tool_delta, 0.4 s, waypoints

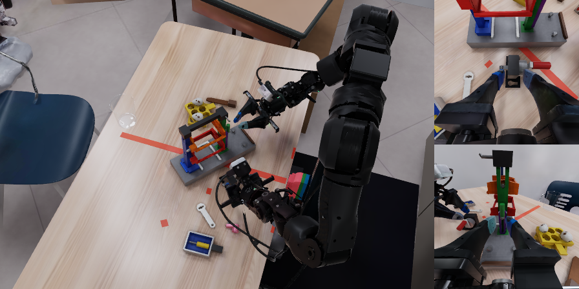R 66 1036 743, -85 2 -53, -53 -2 85, 18. L 52 1090 574, -39 63 67, 86 -1 51, 32. Camera 1151, 0 84 54, 100 0 0

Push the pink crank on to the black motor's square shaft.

R500499500 L495493466497485509501
